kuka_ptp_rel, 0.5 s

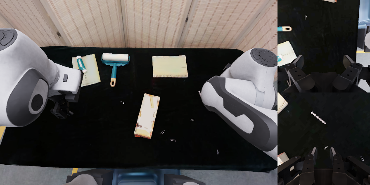R joints 8 -13 -17 -150 -5 137 -13, 421 -307 194, 2 0 -100, -59 -81 -1, 29. L joints 0 -42 0 -152 -1 112 46, 332 250 323, 1 -1 -100, -100 0 -1, 85. Camera 153 -5 869, 38 3 -92, 6 -100 -1

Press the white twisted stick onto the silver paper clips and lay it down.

R: PTP_REL {A1 0.38, A2 12.21, A3 -1.34, A4 3.75, A5 6.61, A6 7.83, A7 -26.23}
R: GRIP(29.1)
